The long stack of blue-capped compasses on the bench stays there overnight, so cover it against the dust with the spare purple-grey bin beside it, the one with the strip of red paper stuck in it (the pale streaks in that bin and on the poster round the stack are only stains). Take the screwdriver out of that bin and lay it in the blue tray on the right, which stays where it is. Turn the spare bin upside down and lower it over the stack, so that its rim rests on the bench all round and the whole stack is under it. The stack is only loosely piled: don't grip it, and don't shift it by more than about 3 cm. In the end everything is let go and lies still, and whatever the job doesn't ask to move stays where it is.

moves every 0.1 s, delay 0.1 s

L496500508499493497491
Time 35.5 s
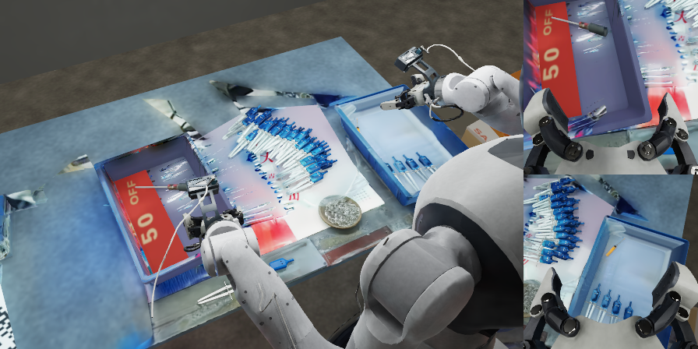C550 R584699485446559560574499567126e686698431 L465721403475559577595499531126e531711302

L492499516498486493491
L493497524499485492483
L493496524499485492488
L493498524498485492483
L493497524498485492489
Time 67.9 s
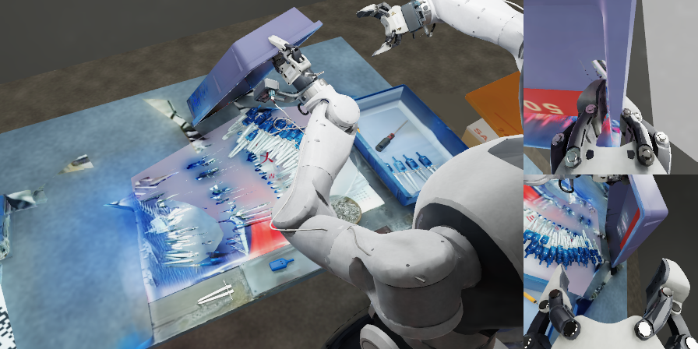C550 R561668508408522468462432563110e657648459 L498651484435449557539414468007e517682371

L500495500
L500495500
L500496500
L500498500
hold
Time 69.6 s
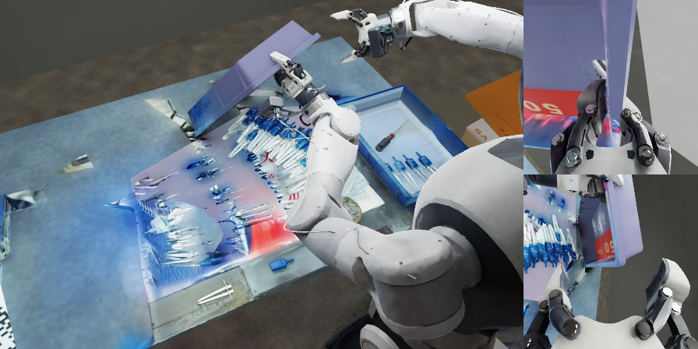C550 R538664497404526492474412540110e665646458 L499661481432447551541415466007e525686372

R473494482512504502500 L502510500e509507498
R474494481511503501500 L502510500e509507498
R485497489506502500500 L499509499
R488496491505501501500 L499508499
R488497494506502501500 L501506500
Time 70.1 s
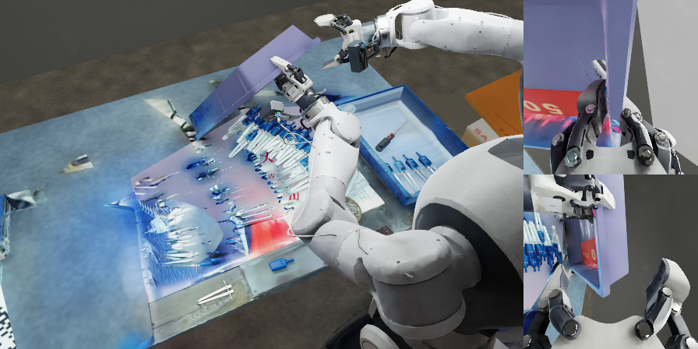C550 R528662491403524503477407527110e662645458 L500664481432447551541415466007e528688372

R486497491506502501500 L501506500
R489498492505502501500 L502505500
R492498494504501500500 L502505500
R493499495 L502505500
R494499496503501500500e496505501 L501505500e506505499
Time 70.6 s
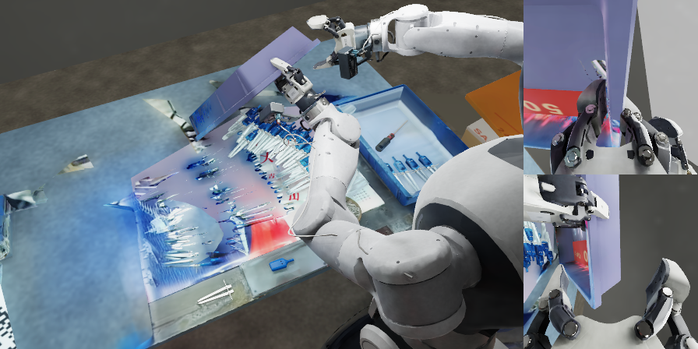C550 R522662488403523507479404520110e659645459 L500666481432447551541415466007e528689372

R494498497503501501500e497506501 L502505500e507505498
R494500495502501501500 L500506500
R495500497 L500505500
R497500497 L501503500
L501503500
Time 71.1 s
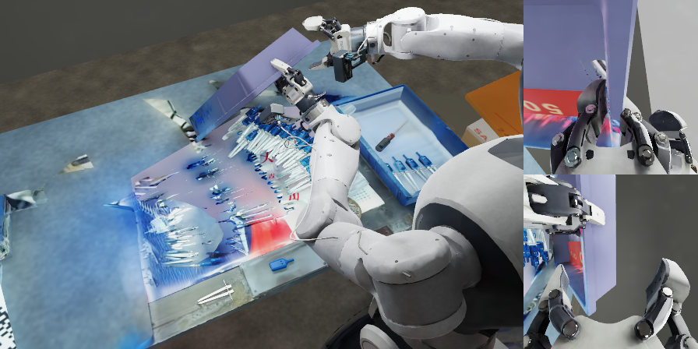C550 R520661487403522510480404517110e658646459 L500666481432447550541415466007e530690372

L501503501
hold
hold
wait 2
R491503503
R482505505
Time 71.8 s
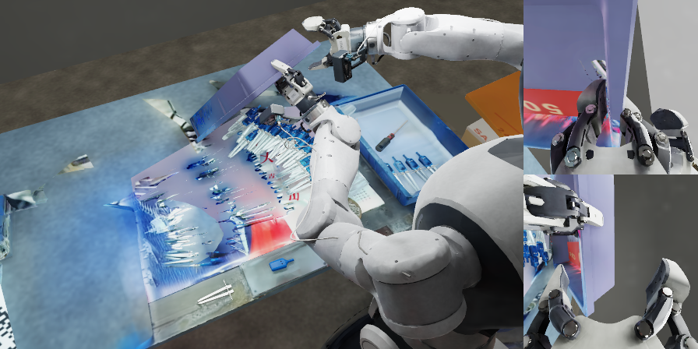C550 R519661487403522510480403517110e657646459 L500667481432447551541415466007e530690371

R478507506
R478507507
R486502505
R494497503
R499496502 L500500500500500500525
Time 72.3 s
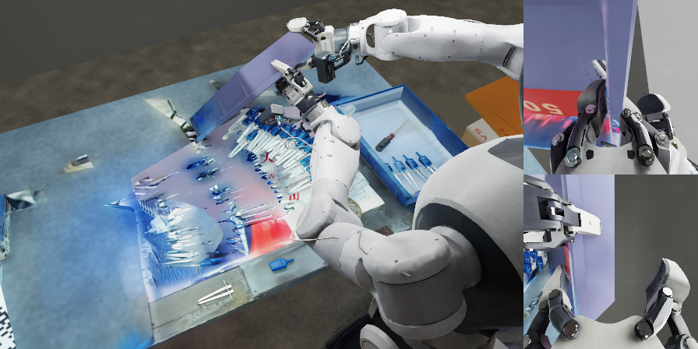C550 R510663489403522510480403517110e648646459 L500667481432447551541415466007e530690372

R499497500 L500500500500500500525
L500501500500499499520
L499502499
L498501499
L497501499
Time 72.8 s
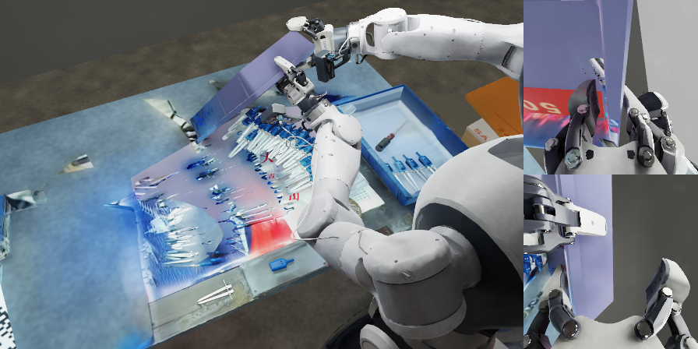C550 R510663489403522510480403517110e647646459 L501667481432447551541415466031e530690372

L498501499
L498501499
hold
L510509492500501500500
L520517485
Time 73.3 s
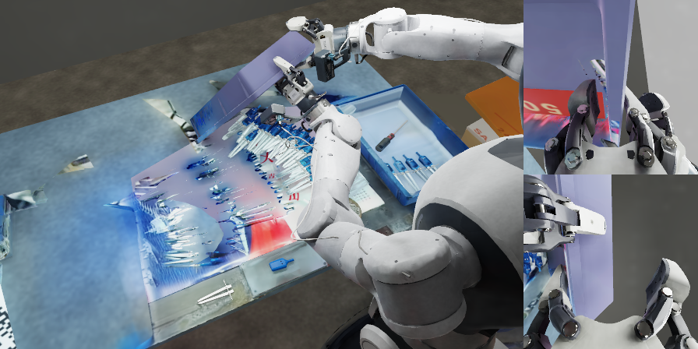C550 R510662489403522510480403517110e647646459 L501667481432447550541415466031e530691371

L526521483499503500500
L521519479499505500500e502526472
L516519473500507500500e499529463
L510521471499507499500
L499516470498506498500
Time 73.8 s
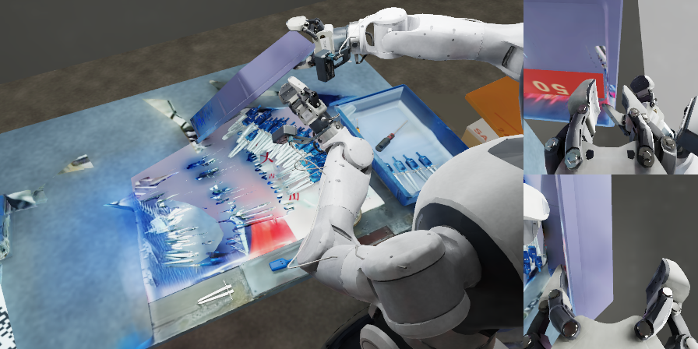C550 R510662489403522510480403517110e647646459 L510675470436447555538415464031e530700359

L492511469496505498500
L486510467496504498500
L484508467496504498505e486511455
L482508468495504498505e488508455
L480508467495503497500
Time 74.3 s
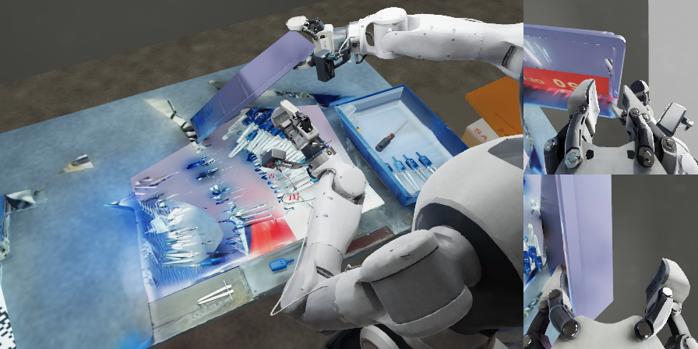C550 R510662489403522510480403517110e648646459 L504681455439453564533412467034e521707339

L487505479497502498500
R508509495501503499500 L487503480497502499500
R516518490502506499500 L483504477496502498500
R520524485502507498500 L476506471495502498500
R512518489501504498500 L487503482497502499500
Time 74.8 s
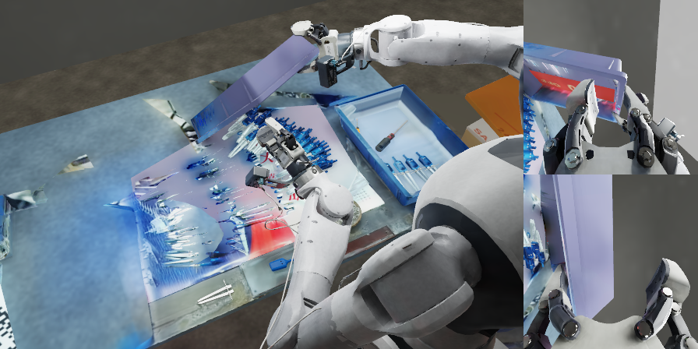C550 R514666487404522516481403516110e652647459 L495684443440461569528408472035e515706322

R511519489501503499500 L484502482497501499509
R515522489501505499500 L480503480496502497509e493493471
R519530486501507498500 L472503474495501498506e490489465
R512520490501504498500 L483502483497500499500
R511521490500503498500 L482501485497501499507
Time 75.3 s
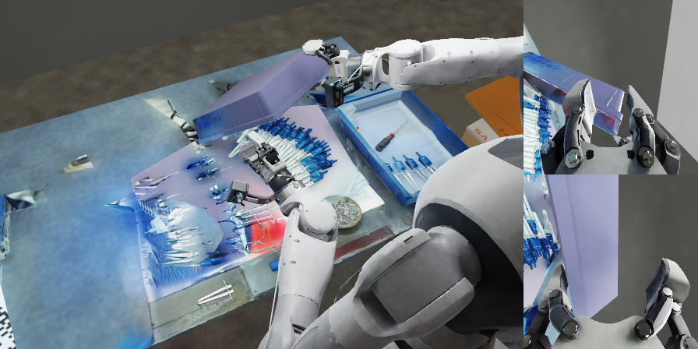C550 R521675482406523526481403516110e659650459 L485686433440467573525406478044e509701308

R513523491501506499500e508514499 L477503482496502498507
R516531487501507498500e509517499 L469501477495501498505
R510521490500504499500 L482500485497500499500
R509520491500503499500 L482499485497500499507e496489482
R512524492501505499500 L477503482496501498507
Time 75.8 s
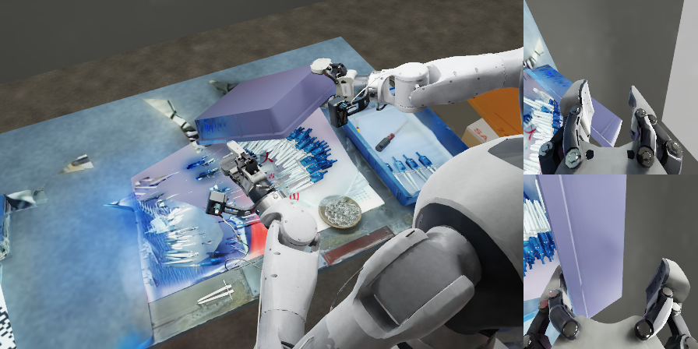C550 R527684479409524534481403516110e662655459 L474687425440475576521404484052e504694298

R515532489501507498500 L469502477495501498500
R510523492500504498500 L481501485497501499500
R508523492500503498500 L482500485497501500506
R510525493502506499500 L477503482496501498506
R512534490501507498500 L470501478495501498500
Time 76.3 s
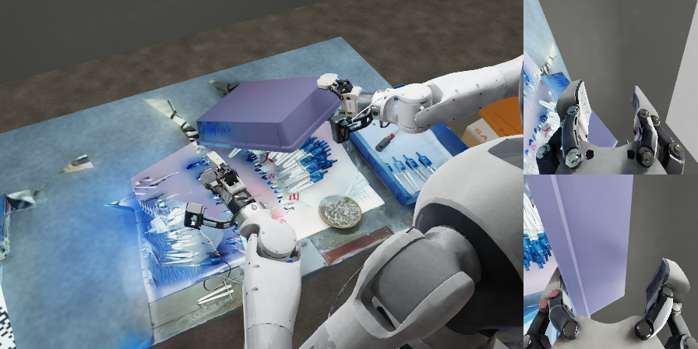C550 R532695476414524544481403516110e662659458 L462688416440482578517402490061e500685289

R507524490500503498500 L482500486496501499500
R507525492500503499500 L494499494e501497494
R509527494501506499500 L501501500e504505499
R510534491501506498500
R505521493501503499500e496515498
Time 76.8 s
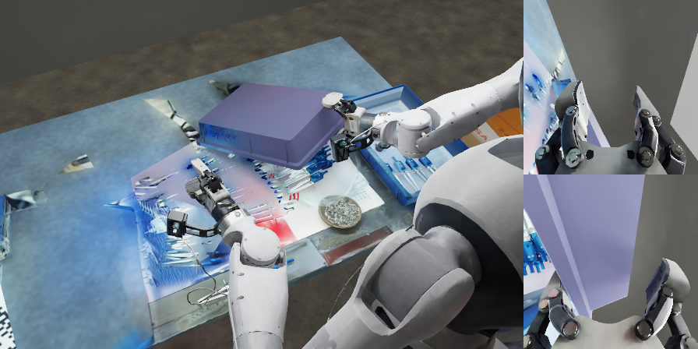C550 R537708474419525553481403516110e660664458 L456688412441486579515401494063e498679284

R504518495500502499500e497513498
R504515498500503499500
R504516497500504499500
R503514497501503499500
R502511497
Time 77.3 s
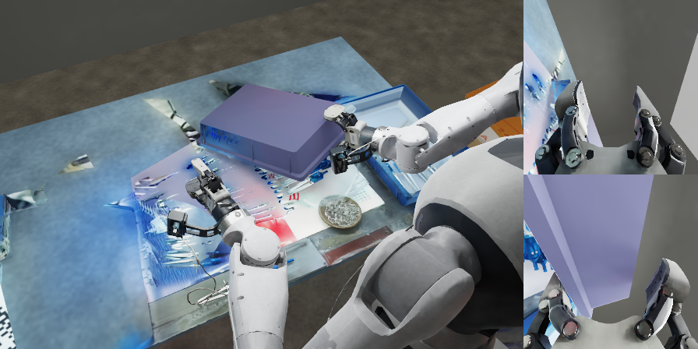C550 R539716472423526558480403516110e657669458 L456688412441486579515401494063e498679284

R502509498500501500500
R502508498
R502508498501502500500
R502507498
R501508498
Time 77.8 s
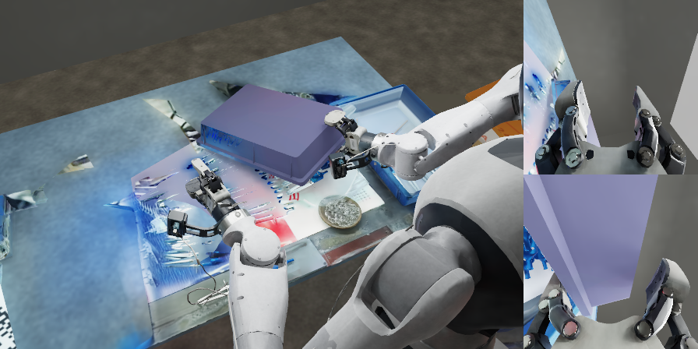C550 R540720472424525560480403516110e656672457 L456688412441486579515401494063e498679284

R501505498
R501502499
R500500499
hold
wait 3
R501509498499502497500
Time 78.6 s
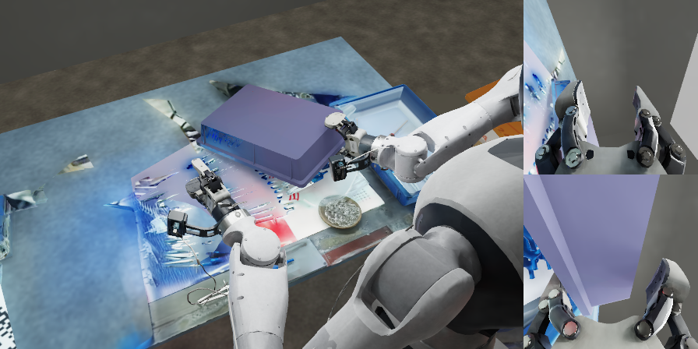C550 R540721471424525560480403516110e655673457 L456688412441486579515401494063e498679284

R502517498497503495500
R501521498496503494500
R501520500497503494500
R502519499496504493500
R504518499496505492500
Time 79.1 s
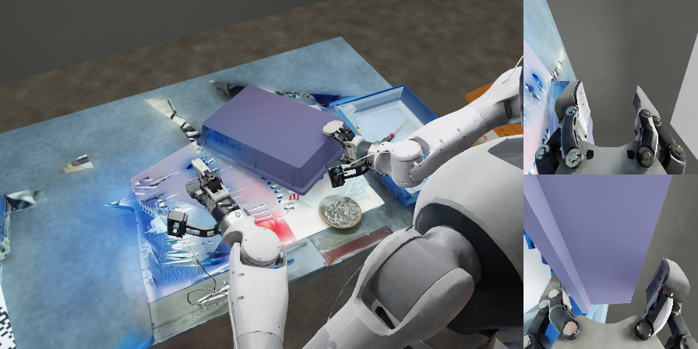C550 R541730471430535562472406522110e652674457 L456688412441486579515401494063e498679284

R505515498496505492500
R505515497496505491500
R503513497497504493500
R501510498498502496500
R504505496
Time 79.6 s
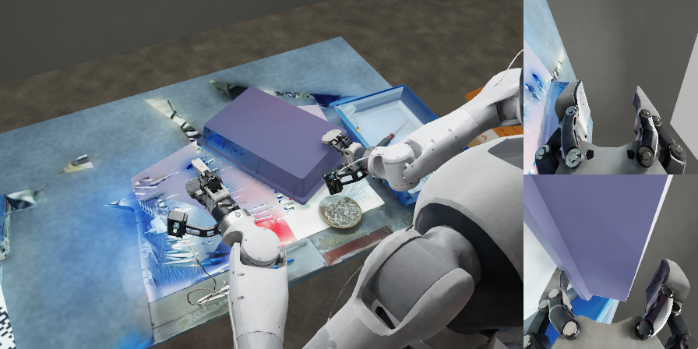C550 R544738469441548565462413530110e648676456 L456688412441486579515401494063e498679284

R508502494
R510496491
R512494489
R510478487
R510465487
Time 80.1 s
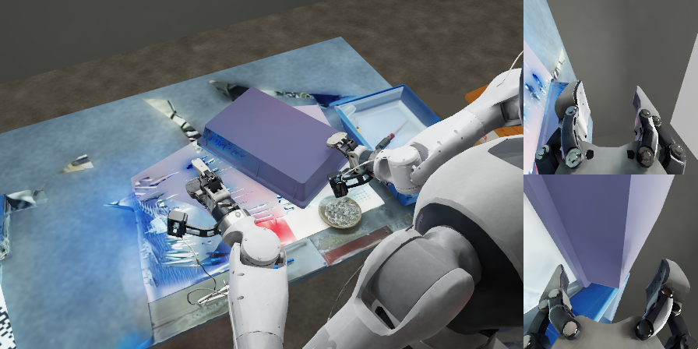C550 R548736465442549565461413531110e650675456 L456688412441486579515401494063e498679284

R509457486e512490503
R509457486e511490502
R505474491
R500490498
hold
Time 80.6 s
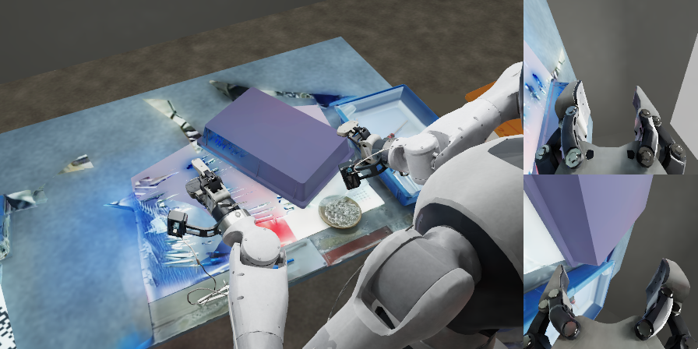C550 R551720460441549565462413531110e654671457 L456688412441486579515401494063e498679284

hold
hold
hold
hold
hold
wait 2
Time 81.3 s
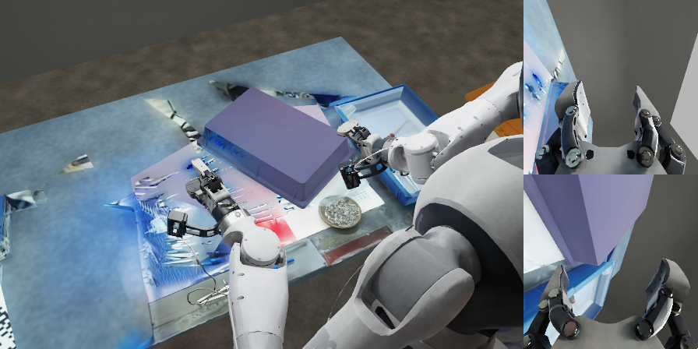C550 R552720460442549565461413531110e654671458 L456688412441486579515401494063e498679284

hold
hold
hold
hold
hold
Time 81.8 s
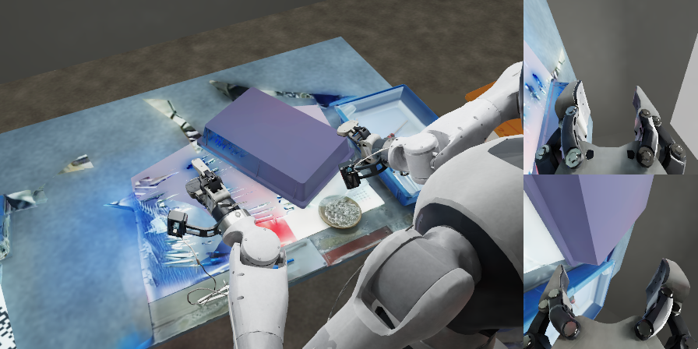C550 R552720460442549565461413531110e654671458 L456688412441486579515401494063e498679284

hold
hold
hold
hold
hold
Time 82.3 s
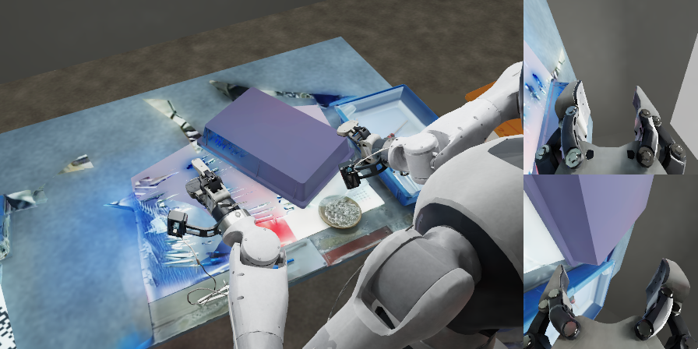C550 R552720460442549565461413531110e654671458 L456688412441486579515401494063e498679284

done
